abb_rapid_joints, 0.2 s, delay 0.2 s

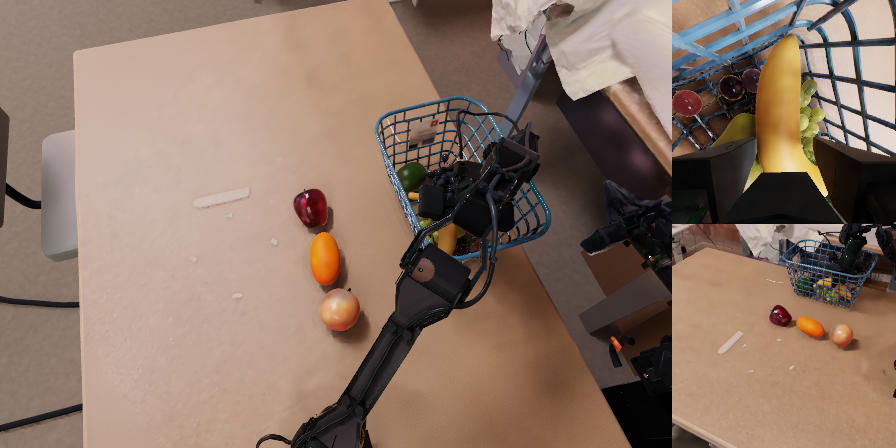R joints -51 149 125 -67 -15 -31, 347 -352 67, 20 17 -97, 31 92 23, 48. Camera 4 -15 842, 45 -13 -88, -26 -97 1
MoveAbsJ [-50.6,148.9,125.3,-67.0,-15.3,-31.0], vmax, fine, tool0;
g_MoveTo 47.7;

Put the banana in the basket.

MoveAbsJ [-50.7,147.7,124.7,-67.4,-15.3,-31.2], vmax, fine, tool0;
g_MoveTo 48.0;
